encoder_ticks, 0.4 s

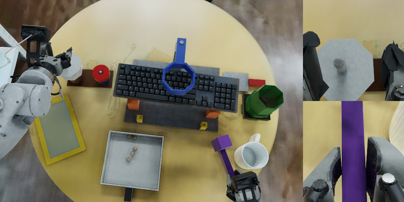R joints -116 -14 59 -123 -38 24 -8, 284 -245 59, 75 34 -57, 41 -91 0, 22. L joints 63 -37 -64 -103 35 30 -36, 566 371 234, 85 7 -52, 9 -100 0, 50. Camera 221 22 918, 31 5 -95, 16 -99 0
729,1886,2719,653,1613,2327,1955,22,2769,1630,1324,878,2447,2391,1643,50

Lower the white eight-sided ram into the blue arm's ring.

729,1886,2719,653,1613,2327,1955,0,2791,1640,1305,890,2436,2379,1670,50
